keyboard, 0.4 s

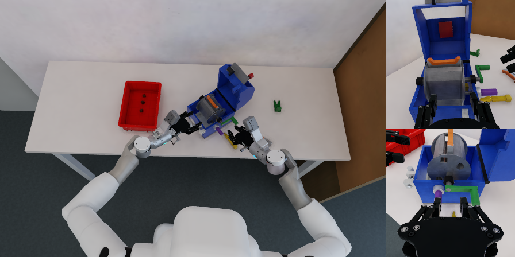R 178 1119 481, -48 51 71, 83 0 56, 29. L 18 1114 530, 79 21 58, 59 0 -81, 54. Camera 1267, 1 92 40, 100 -1 0

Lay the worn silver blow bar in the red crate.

R> a50 r35 w67
